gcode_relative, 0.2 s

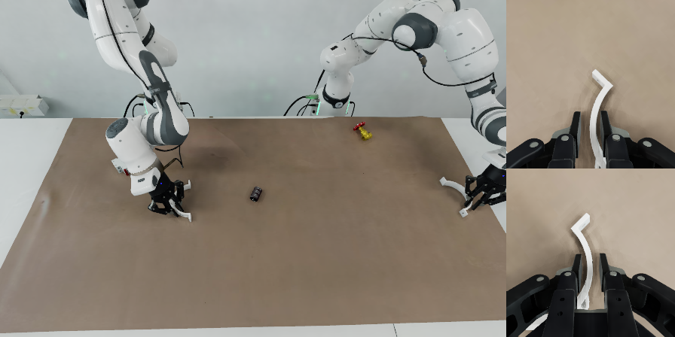R 593 -250 20, 26 33 -91, 77 -64 -1, 21. L 590 762 19, 34 -26 -91, -62 -79 -1, 22. Camera 1036 -32 885, -58 4 -82, 3 100 2

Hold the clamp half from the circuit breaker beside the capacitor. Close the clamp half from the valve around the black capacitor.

T1 G91 G1 X0.0 Y0.0 Z0.0 A-0.2 B0.1 C-0.1 S0.0
T2 G91 G1 X-0.4 Y-0.4 Z-0.3 A0.0 B-0.2 C0.0 S0.0
